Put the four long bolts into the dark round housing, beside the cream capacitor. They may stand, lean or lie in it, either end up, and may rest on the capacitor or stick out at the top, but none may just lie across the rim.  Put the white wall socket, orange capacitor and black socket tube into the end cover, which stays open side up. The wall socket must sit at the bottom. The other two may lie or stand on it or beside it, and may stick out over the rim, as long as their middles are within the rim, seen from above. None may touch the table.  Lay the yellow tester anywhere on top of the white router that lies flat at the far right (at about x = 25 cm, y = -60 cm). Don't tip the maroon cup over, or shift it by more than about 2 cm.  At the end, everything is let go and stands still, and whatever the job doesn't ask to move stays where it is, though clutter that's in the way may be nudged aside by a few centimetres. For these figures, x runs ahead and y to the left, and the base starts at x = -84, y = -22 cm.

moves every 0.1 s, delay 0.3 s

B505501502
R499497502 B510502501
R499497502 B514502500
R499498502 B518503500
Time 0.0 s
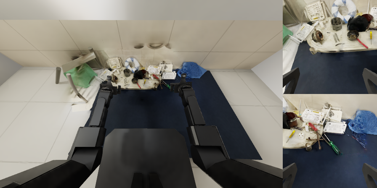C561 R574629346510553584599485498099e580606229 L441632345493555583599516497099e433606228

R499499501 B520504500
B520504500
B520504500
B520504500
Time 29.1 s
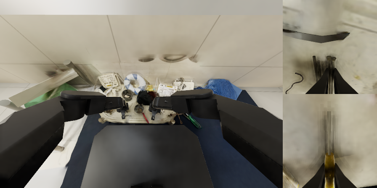C559 R532684313500600500404500526013e570574296 L462684316499600501402499479008e430571293

L497500501
L497500501
R501501499 L498500501
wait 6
R501494500 L499493500
R502488500 L499486501
R513481503500502502490 L501477511499494499493
R520475507501505503490 L504472521497489498493
R538471516504515505490 L508471527494480495493
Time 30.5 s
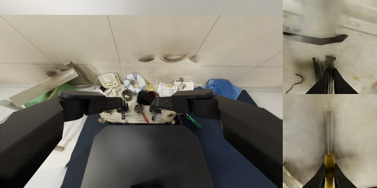C559 R534684312502600500404502526013e572573295 L461683315499600500402499479008e430570293

R545469523506524508490 L508472528492472494493
R548473523506529509490 L504476529492469494493
R544478521506529509490 L504479527492469493493
R538485516506528509490 L505480527493469492493
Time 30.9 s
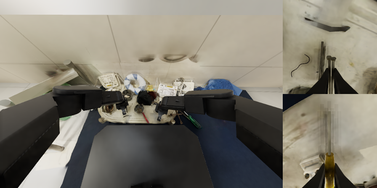C559 R548678311500600500409499541013e589570293 L462674319502600491408498460008e427565295

R537486518507529508490 L507480526494469491493
R540486523508529506490 L508481526495469490493
R541487525508529505490 L508483524495469489493
R543490526508530505490 L505485521496468488493
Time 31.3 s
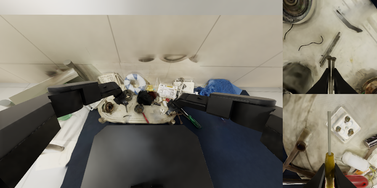C559 R569671317492599511434487574013e611566282 L462665326517597482433498426008e424563296

R548493528509531503490 L504488517496468487493
R554496529509531501490 L500490514497469487493
R554498530509531501490 L495490517498468488493
R553502532508529500490 L497489517499469487493
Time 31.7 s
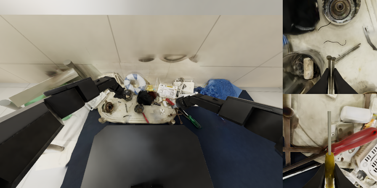C559 R588667325494596526476473593013e621565271 L468657336542590490475501403008e420566292

R553505533507527499490 L500490517501469486493
R542508530505520499490 L502490517503470486493
R528508529503512500490 L502490516504471487493
R516503526503507500490 L503491516505472488493
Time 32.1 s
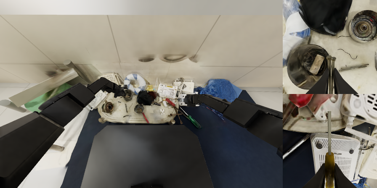C559 R608667333505593536508463593013e623566267 L467653342555583508514501401008e415572282

R512497526503504499490 L505492517506474488493e509529465
R504497517 L509495514506479489493
R499496514 L516498513505483490493
R494495513 L515501510503491493493
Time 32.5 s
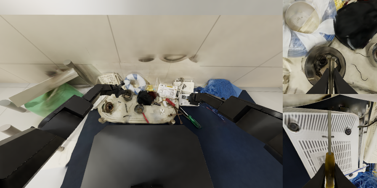C559 R620671339511592537522461589013e619568271 L464651350555573541557503418008e414583268

R493495513 L511503511501495495493
R493495513 L505505507500497498493
R493495513 L503502505
R494496511 L504500504
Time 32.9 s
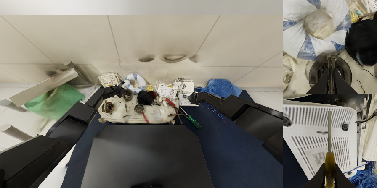C559 R622671339512592537523461589013e618568272 L468651353554566552569502428008e417588263

R497499506 L505500504
L505500503
L505499503
L504499503
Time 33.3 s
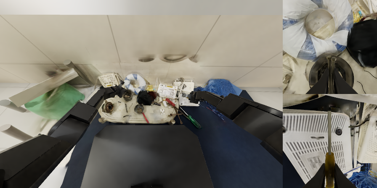C559 R620670342511592538523460589013e617568273 L468652354553566553570502429008e418588263

L501500502
hold
hold
hold
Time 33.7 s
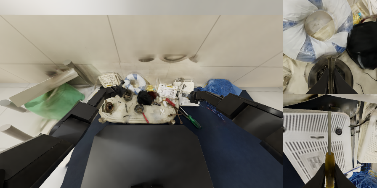C559 R620670342512592538523460589013e617568274 L469652355553565554570501429008e419588264

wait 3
L501506501
L502511501
R500508500 L503521501
R500514500 L504528501
R500520498 L503528498497501501493
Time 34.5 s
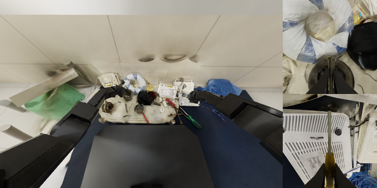C559 R620670343512592538523460589013e616568274 L469653356553565554571501429008e420588265

R503521498 L501524495497501501493
R506517497 L498517496
R507512497 L499514496
R507506497 L501508498
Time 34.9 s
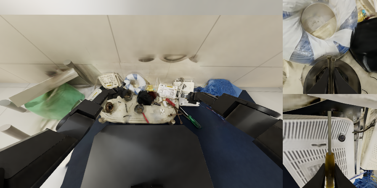C559 R618675343510591539522460589013e612570277 L470660357554564555571501429008e424588269

R506503498 L502504499
R503501499 L502502499
L502502498
L502503498
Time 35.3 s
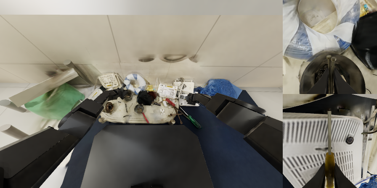C559 R619679343511592538523460589013e606572280 L469664356553565554571500430008e425587271

L501502499
R500500500500500500514 L500501499500500500517
R500501500500500500511 L500501500500500500517
R500501500500500500509 L501501500500500500514
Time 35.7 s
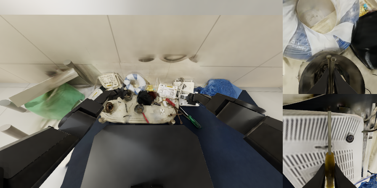C559 R620679342511592538523460589013e606572280 L469664356554565554571500429008e425587272

hold
hold
hold
hold
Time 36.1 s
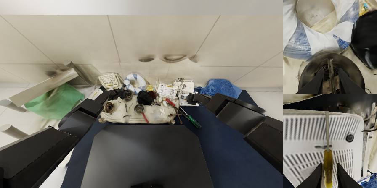C559 R620679342512592538523460589022e606572280 L469664356554565554571500429023e425587271

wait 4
R500494499 L497494497
R500487498 L494487494
R489478495 L489473490
R481478486 L474467485
R453487478497495505500 L476476483500509504500
R435492476493493507500 L488488481498520506500
